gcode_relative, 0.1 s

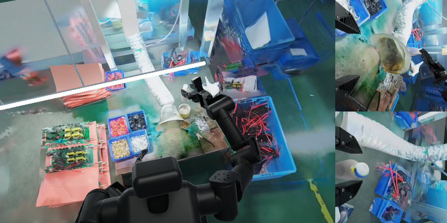R 654 -218 185, 71 34 -61, 43 -90 0, 58. L 287 20 144, 74 -52 -42, -57 -82 0, 85. Camera -19 -42 1380, 41 -3 -91, -11 -99 -2

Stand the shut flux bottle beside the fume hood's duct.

T1 G91 G1 X-12.9 Y-5.2 Z11.6 A0.0 B0.0 C0.0 S58.9
T2 G91 G1 X0.0 Y0.0 Z0.0 A0.0 B0.0 C0.0 S85.6
